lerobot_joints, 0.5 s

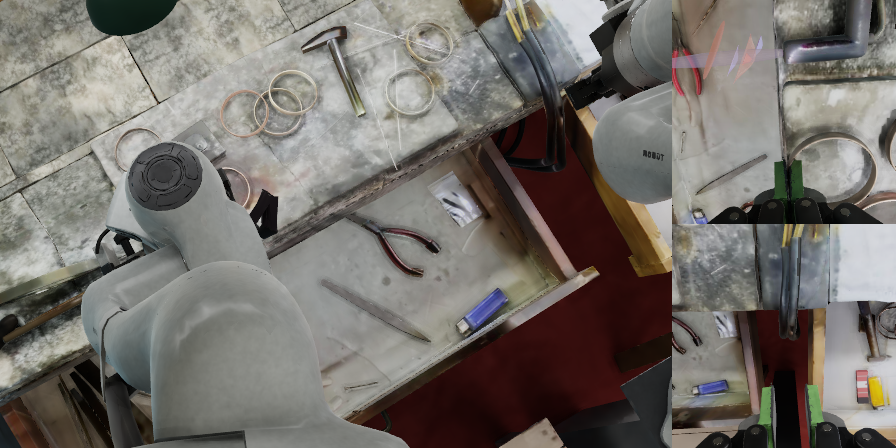R joints -7 -15 3 -167 4 161 -8, 384 -338 129, 18 0 -98, 0 -100 0, 24. L joints -44 22 21 -139 -21 156 -94, 446 140 17, -4 0 -100, 100 0 -4, 4. Camera 157 136 1275, 20 -11 -97, -49 -87 0
{"right_j1.pos": -7.0, "right_j2.pos": -15.4, "right_j3.pos": 2.5, "right_j4.pos": -166.7, "right_j5.pos": 4.2, "right_j6.pos": 160.6, "right_j7.pos": -7.6, "right_grip.pos": 27, "left_j1.pos": -43.9, "left_j2.pos": 21.5, "left_j3.pos": 20.9, "left_j4.pos": -138.9, "left_j5.pos": -21.5, "left_j6.pos": 156.0, "left_j7.pos": -93.6, "left_grip.pos": 4}

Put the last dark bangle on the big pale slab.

{"right_j1.pos": -7.0, "right_j2.pos": -15.4, "right_j3.pos": 2.5, "right_j4.pos": -166.7, "right_j5.pos": 4.2, "right_j6.pos": 160.6, "right_j7.pos": -7.6, "right_grip.pos": 27, "left_j1.pos": -45.1, "left_j2.pos": 19.9, "left_j3.pos": 22.3, "left_j4.pos": -139.6, "left_j5.pos": -19.9, "left_j6.pos": 155.7, "left_j7.pos": -94.7, "left_grip.pos": 18}
